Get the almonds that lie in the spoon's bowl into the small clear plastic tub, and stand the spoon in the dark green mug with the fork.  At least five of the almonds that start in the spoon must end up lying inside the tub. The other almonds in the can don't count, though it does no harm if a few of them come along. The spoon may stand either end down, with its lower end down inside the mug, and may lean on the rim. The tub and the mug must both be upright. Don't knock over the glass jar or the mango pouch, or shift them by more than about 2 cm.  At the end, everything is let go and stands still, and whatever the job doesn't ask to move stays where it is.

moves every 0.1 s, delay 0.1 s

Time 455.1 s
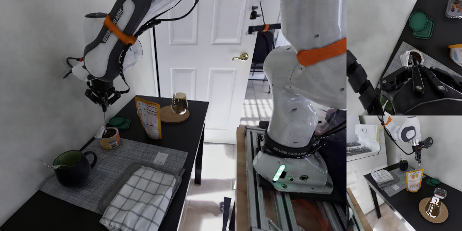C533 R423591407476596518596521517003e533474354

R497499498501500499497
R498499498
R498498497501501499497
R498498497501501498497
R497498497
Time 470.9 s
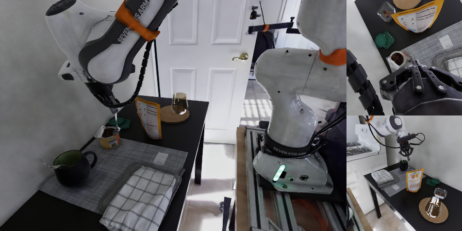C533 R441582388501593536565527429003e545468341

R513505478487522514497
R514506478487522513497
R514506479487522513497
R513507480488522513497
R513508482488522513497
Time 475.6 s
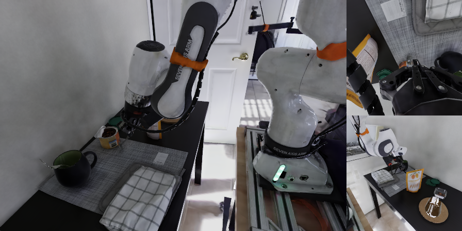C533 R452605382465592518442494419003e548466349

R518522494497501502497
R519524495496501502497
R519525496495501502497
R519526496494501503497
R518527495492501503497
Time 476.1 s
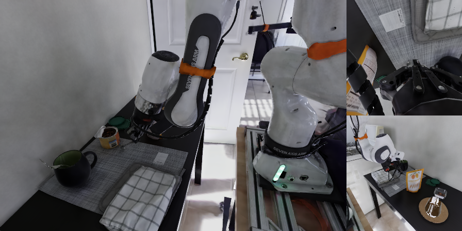C533 R457610379460591514443487419003e545467354

R518530493491502503497
R516533491490502503497
R515535489489502503497
R511530490491502501497
R510529490491502501497
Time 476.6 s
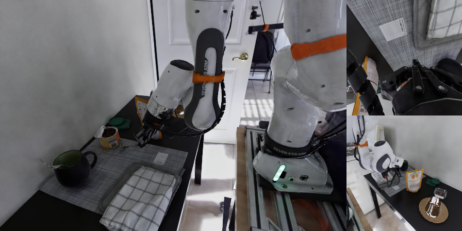C533 R461616379453588506445476420003e539471362

R507527489491502501497
R507526489491502501497
R506524490492502500497
R505523491491501501497
R503521491489501502497
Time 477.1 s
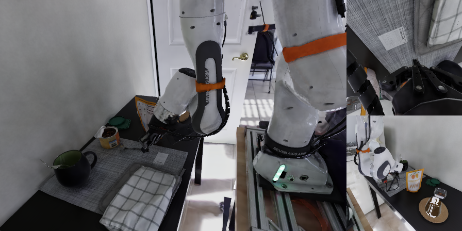C533 R463621377449586500446468423003e533476369

R502518495491501503497e510522576
R502518496493501503497e511524573
R503519494495501502497e509525562
R503518490495500501497
R502516488496500500497
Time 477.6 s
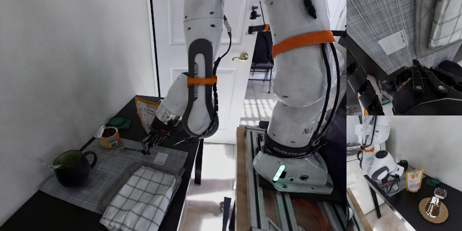C533 R464624377447585495446462425003e536480388

R502513487496501500497
R500511488497501500497
R500510489497501500497
R500509491
R499508493e493505501
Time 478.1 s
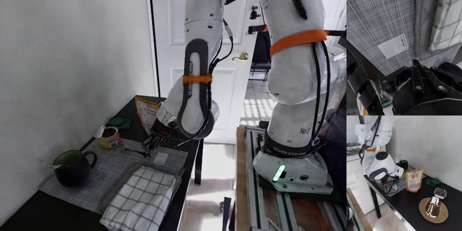C533 R464626376448585493447461425003e537483394

R499506496e495504500
R499504498
R499502499
hold
hold
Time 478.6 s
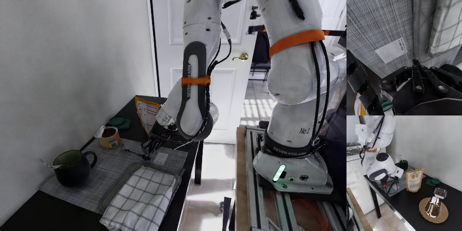C533 R464628374448585491446460426003e536485395

hold
hold
R500499500500500500517
R500499500500500500517
R500499500500500500516
R500498500500500500507
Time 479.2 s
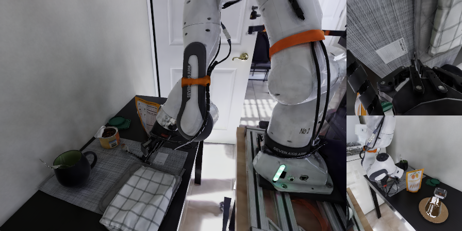C533 R464629374448585491446460426017e536485395

R500498500
R500498500
R500498500
R500498500
R500498500
R500498501
R500498501
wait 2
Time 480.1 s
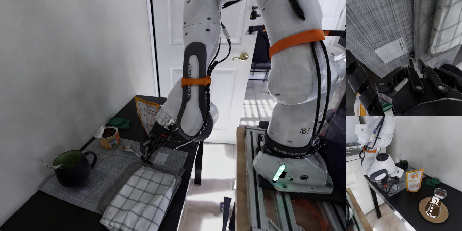C533 R464628374448585491446459426020e536485395

hold
hold
R502501499
R502501499
R502501499
R502501499
R502501499
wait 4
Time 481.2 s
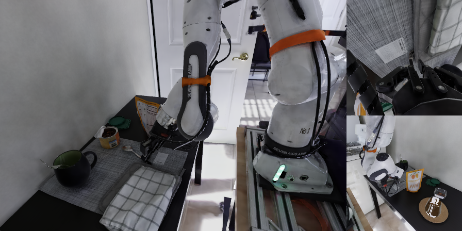C533 R464628374448585491446460426020e536484394

hold
R500496501
R499492502502501500500
R497483505505501500500
R495476507508502500500
R491478511512503500500
R487482514516504500500
R483488516520504500500
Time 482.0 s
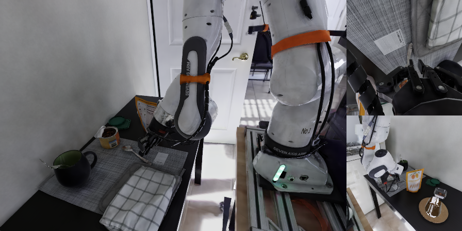C533 R462623377448585499444465425020e536480386

R479493519522503500500
R475495520523503501500e469504408
R475498520522504502500e470513403
R478500519519504502500e473517411
R479501520519504501500e476522419
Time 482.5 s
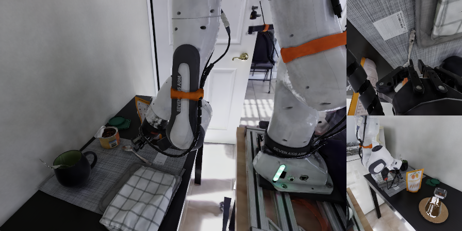C533 R457620381449584518440481422020e530477362

R480504520518503501500e476526432
R482508519516502500500
R485512519514501499500
R489514521513501499500
R490513522513501498500
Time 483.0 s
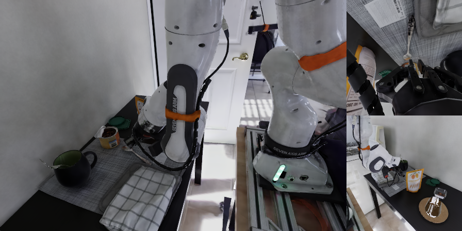C533 R451617383448579532437490423020e527480341

R491512520513500498500
R493511517512498497500
R495511514510497497500e487520480
R497510514508497497500e489517485
R498510513507497497500
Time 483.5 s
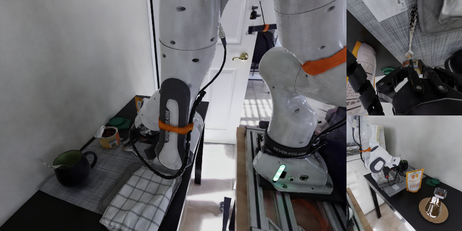C533 R449618385448576539435494424020e524484335

R499510511506498497500
R498511509505497497500
R498510508505498498500
R498507506504498498500
R499504504503498499500
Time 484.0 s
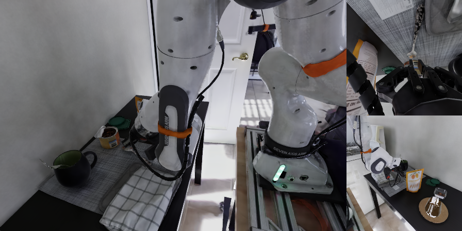C533 R449620388450576541435498424020e523486333

R499500502
R500497500
R500496500
R501496499
R501497499
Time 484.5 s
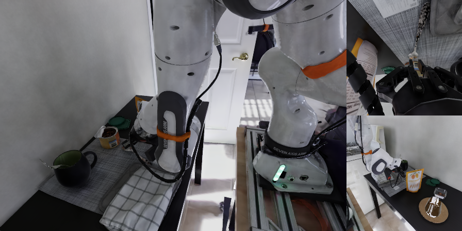C533 R448621389450575542436501423020e521489331

R502497499
R502498499
R502498499
R502498499
R503498499
R502498499
R502499499
R502499499
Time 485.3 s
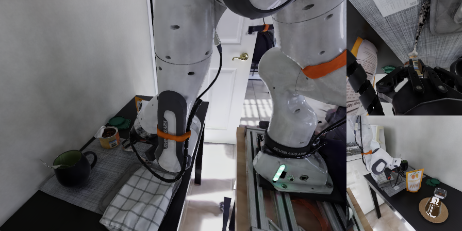C533 R448621389449575542437501423020e522488332

hold
hold
hold
hold
hold
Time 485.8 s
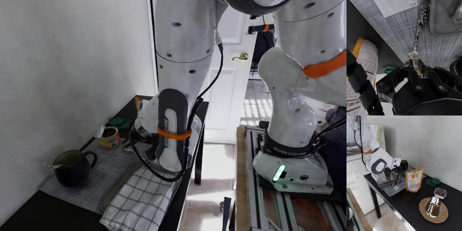C533 R449620388449575542436500423020e522488332

R501503498
R503505497499500499500
R506508495498500498500
R507511493498500498500
R508512492498501497500e499504494
R508513492497501498500e499505493
R508515493497501498500
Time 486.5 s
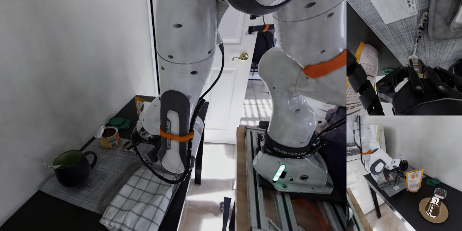C533 R451622387450577541437501422020e522488332

R507516494497502498500
R505513498498503499500
R503514499499503499500
R502516498
R502518498
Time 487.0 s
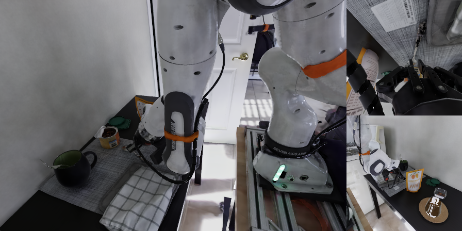C533 R453624385452578539437500422020e522488331

R501520498
R500520499
R498518500
R497515500
R495512501e492515488
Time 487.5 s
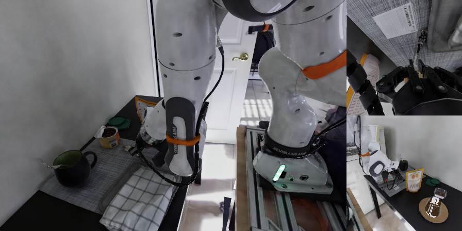C533 R455627384453579539437501422020e521490330

R494510501e493514489
R494508502
R494507503
R494506503
R495505502
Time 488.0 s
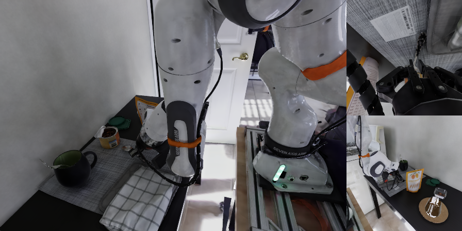C533 R454629384453579539436500423020e520491329

R497503502
hold
hold
R501498500
R501498499
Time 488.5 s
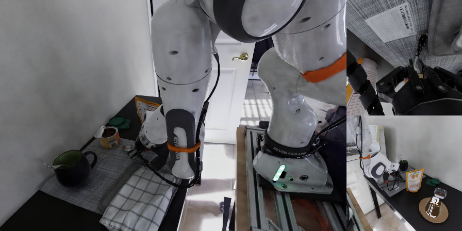C533 R453630385453578540436501423020e519494327

R501498499
R501498498
R501498498
R501498499
R501498499
R501498499
R501498499
R501498499
R502499499
R502500499
R503500500
R503501500
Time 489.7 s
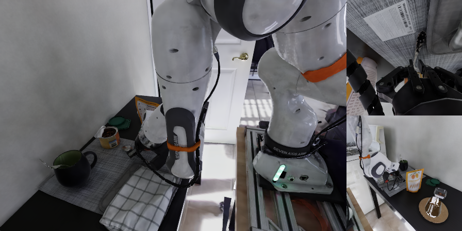C533 R453630385452578540436500423020e519494327

R502501500
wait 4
R500502500
R500502500
R500503500
R500503500
R500503500
R500503500
R500504500
R500504501e499505494
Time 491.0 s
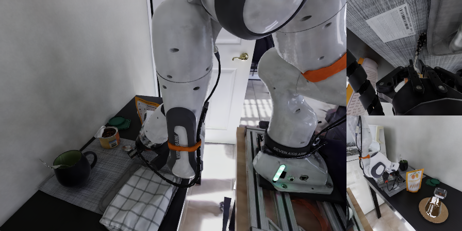C533 R454630384453579540436500423020e519493327

R500504501e499505493
R500503503
R500502504
R500502503
R499502503
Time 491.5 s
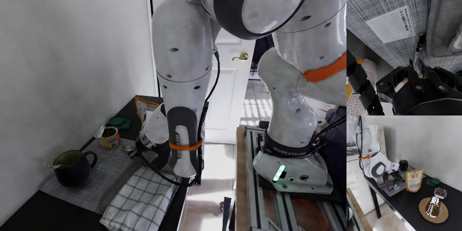C533 R454631384453579539437500422020e519494327

R499502502
R499502501
hold
R498500499
R497499500
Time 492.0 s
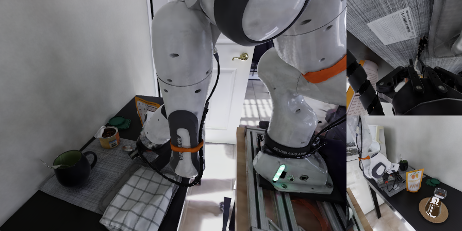C533 R454631384453579540436501423020e519495326

R497499500
R497499501
R498499501
hold
hold
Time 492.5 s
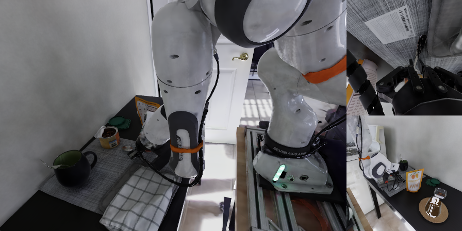C533 R453631384453579540436500423020e519495325

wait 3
R500501501
hold
hold
R500501500
R500502499
R500502499
R500502498
R500502498
R500502498
R500502498e500503494
R500502498e500503495
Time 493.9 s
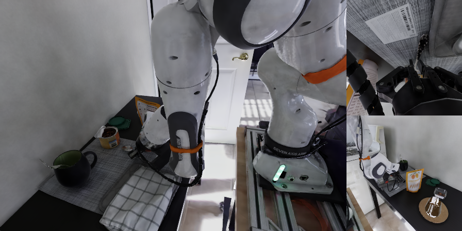C533 R453631385453578540436501423020e518495326

R500500500
R500500500
hold
hold
hold
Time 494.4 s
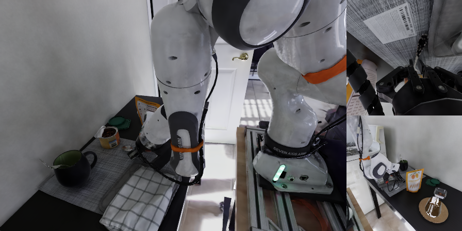C533 R453632385452579539436500423020e518496326

R500499500
R501499500500500500492
R501499500500500500492
R501499500500500500493
hold
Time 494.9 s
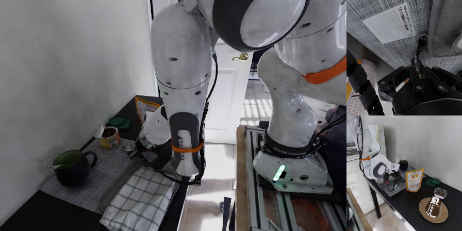C533 R453631385452578539436500423012e518496325

hold
hold
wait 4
R501499500500500500488
R501499500500500500488
R501499499500500500490
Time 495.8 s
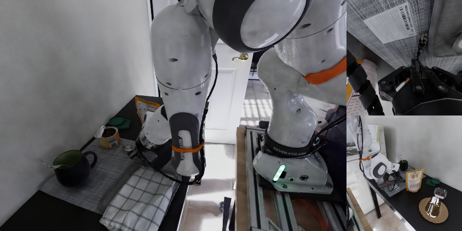C533 R453631385452578540436500423008e518496325

R501499499500500500494
R500499499500500500494
R500499499500500500494
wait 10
R500495500
R500490500499500499495
R500478500498498497495
R500468499497496496494
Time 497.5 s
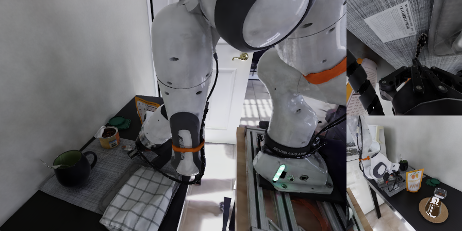C533 R453630385452578540436500423006e520494325

R498460499496492494494
R498457499494490492495
R495458501494487491495
R493459503493485490494
R490460505493483490495
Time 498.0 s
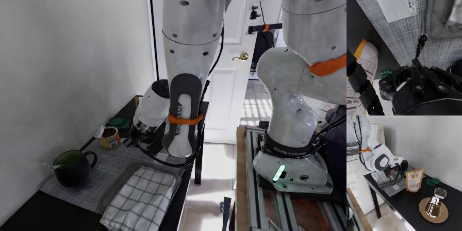C533 R451619386456584533441502419006e529481334

R487461509493482490495
R483460512494481491495
R480463512495481492495
R483469511497485495495
R483474514498485495495
